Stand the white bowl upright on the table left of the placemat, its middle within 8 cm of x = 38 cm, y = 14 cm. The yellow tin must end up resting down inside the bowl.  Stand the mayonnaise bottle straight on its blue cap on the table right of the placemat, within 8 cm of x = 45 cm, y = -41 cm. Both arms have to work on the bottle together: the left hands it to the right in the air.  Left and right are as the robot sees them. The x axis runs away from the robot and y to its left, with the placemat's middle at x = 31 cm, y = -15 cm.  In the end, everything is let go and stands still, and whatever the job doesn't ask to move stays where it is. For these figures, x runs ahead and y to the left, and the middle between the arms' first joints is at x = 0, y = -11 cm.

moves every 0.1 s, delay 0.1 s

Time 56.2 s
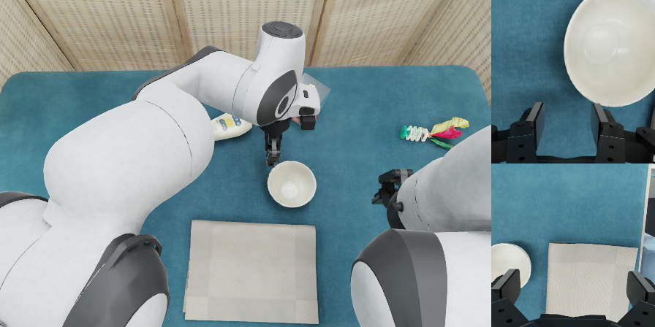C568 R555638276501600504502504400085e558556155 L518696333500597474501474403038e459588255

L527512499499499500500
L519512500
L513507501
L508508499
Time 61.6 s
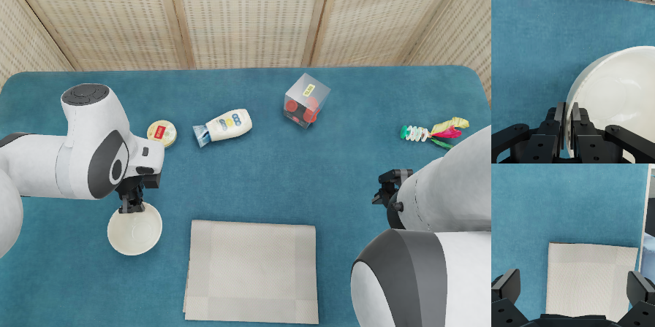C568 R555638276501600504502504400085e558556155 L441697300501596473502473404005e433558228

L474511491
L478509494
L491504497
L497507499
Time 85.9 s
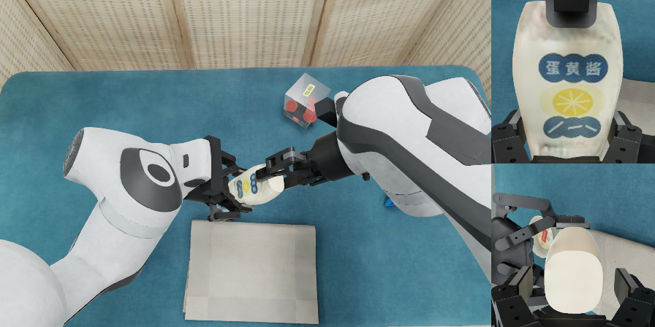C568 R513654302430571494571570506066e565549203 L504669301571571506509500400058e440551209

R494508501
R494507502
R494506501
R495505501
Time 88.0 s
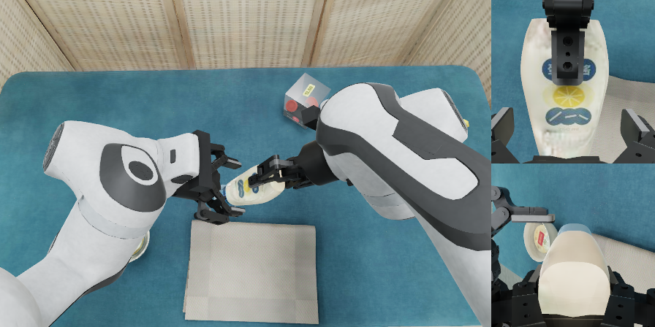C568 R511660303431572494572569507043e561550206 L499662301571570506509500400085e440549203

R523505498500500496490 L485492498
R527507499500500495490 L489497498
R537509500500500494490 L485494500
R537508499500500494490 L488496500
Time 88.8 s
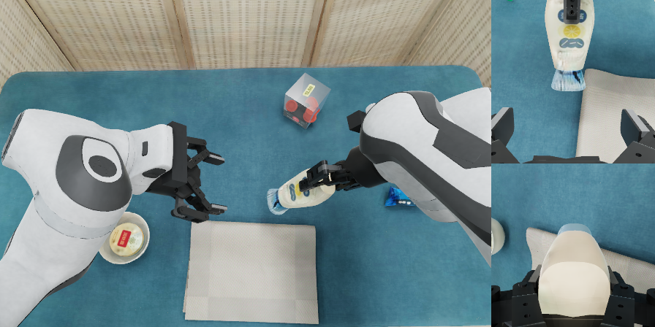C568 R536667303444583496582556507043e564550206 L492655300571570506508500400085e439549196

R535509500501499492490 L497504501
R535510501501500491490 L497504501
R535510500501500491490 L497504501
R535510499500500491490 L497504501
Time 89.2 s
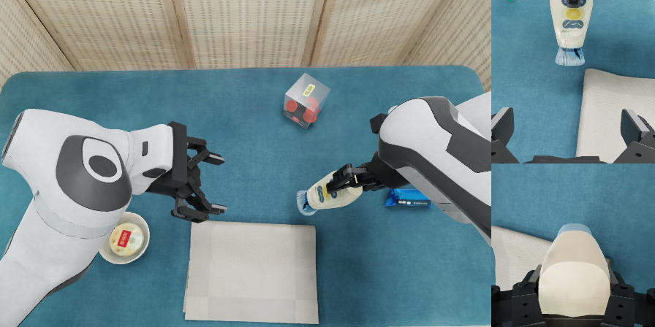C568 R549670304452588497588548508043e564550206 L492655300571570506508500400085e439549196

R534513500500500489490 L497502501
R533517501500500487490 L498501501
R528517500500500488490
R518520499501500487490
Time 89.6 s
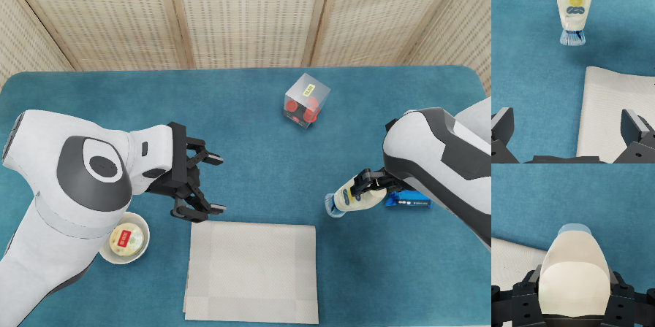C568 R565676304468595497594532508043e563550209 L492656300571571506509500400085e439549196

R510520500501500487490
R504519499501500488490
R503516500501500487490
R504511500501500486490
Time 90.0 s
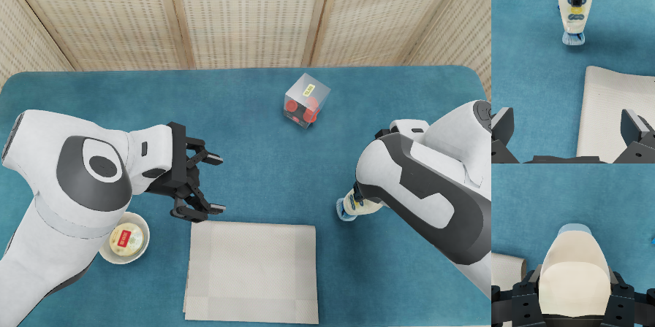C568 R569684304486599499599514509043e559551212 L492656300571571506509500400085e439549196

R500508499501500489490
R500507500500500494490
R503506501
R502508500
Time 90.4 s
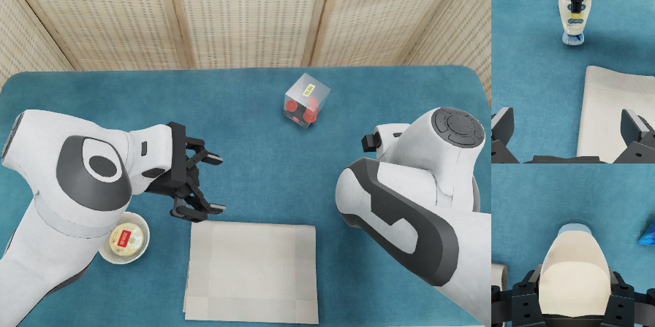C568 R569688304498600500600502509043e557551214 L491656300571571506509500400085e439549196

R500508501501500499490
R500508500
R501505500
R501503499
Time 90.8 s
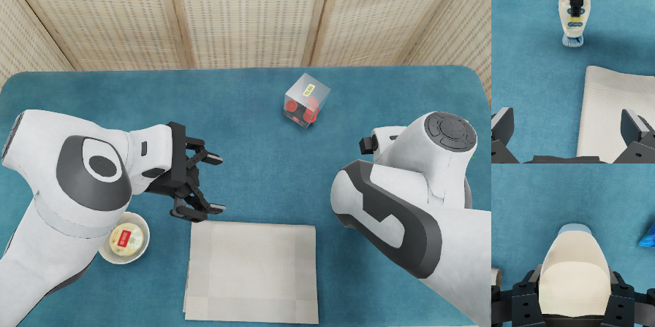C568 R569690304499600500600501509043e556552216 L491656300571571506509500400085e439549196

R501503499
R501503499
R501503499
R501503499
R501503499
R501503499
R501503499
R501503499500500499540
R501503499500500499540
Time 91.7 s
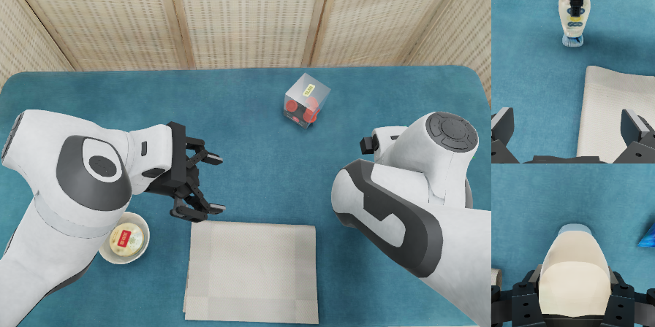C568 R569690304499600501600501509043e556552216 L491656300571571506509500400085e439549196

R501502499500500499540
R500501499500500499535
R500489499500500499525
R500478499500500500516
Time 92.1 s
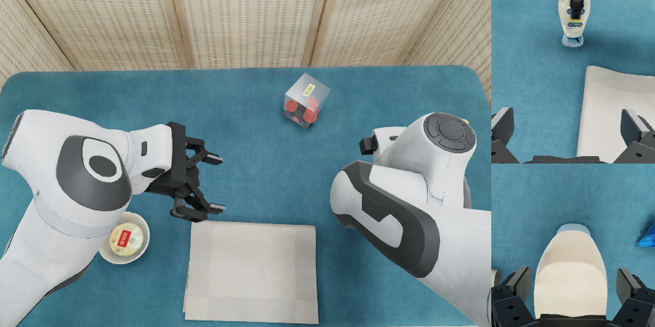C568 R569691304499600501600500509069e555552216 L491656300571571506509500400085e439549196

R500461498499500501507
R501454498
R501460498
R500471498
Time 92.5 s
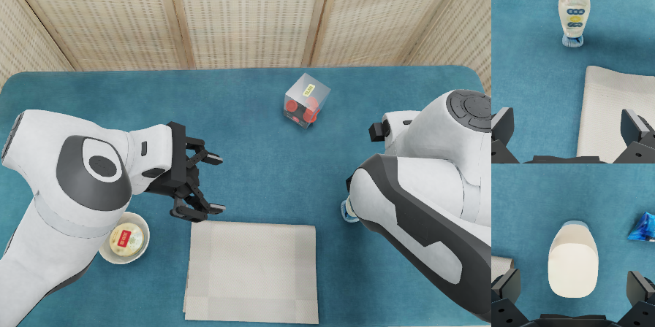C568 R569675305499600501600501509085e565550205 L491656300571571506509500400085e439549196

R501489498
R500497499
R500502498
R501502499
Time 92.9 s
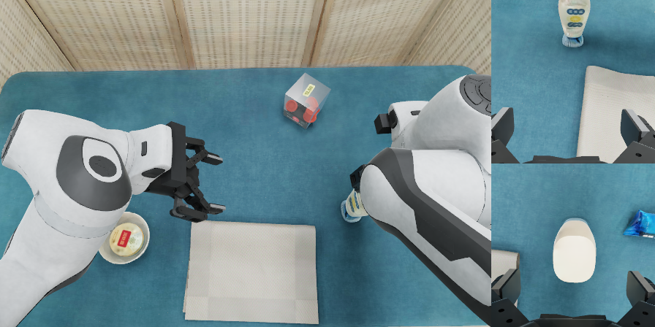C568 R569669305499600500600501509085e568549200 L491656300571571506509500400085e439549196

hold
hold
hold
hold
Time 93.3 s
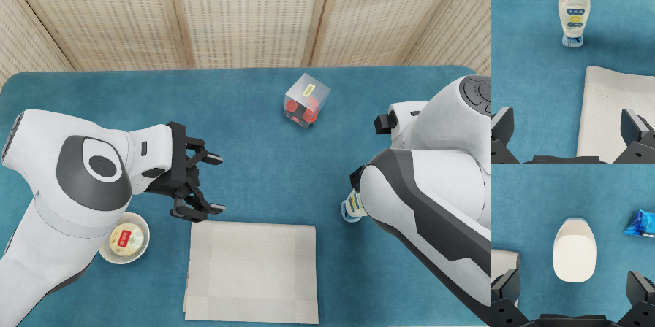C568 R569669304499600500600501509085e568549200 L491656300571571506509500400085e439549196

hold
hold
hold
hold
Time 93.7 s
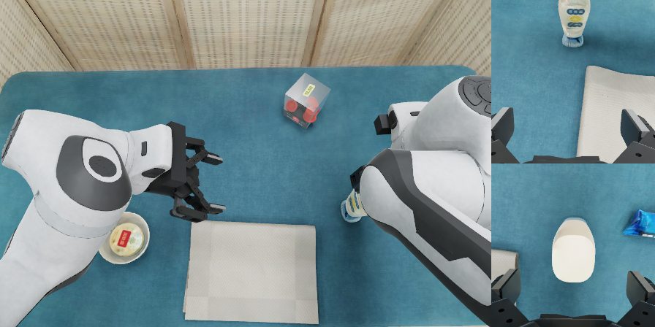C568 R569670304499600500600501509085e568549200 L491656300571571506509500400085e439549196

hold
hold
hold
hold
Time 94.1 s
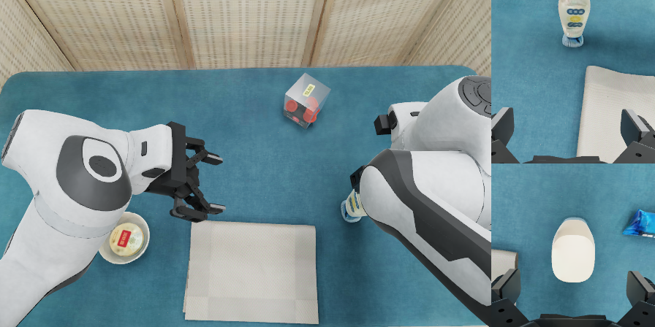C568 R569670304499600500600501509085e568549200 L491656300571571506509500400085e439549196

done
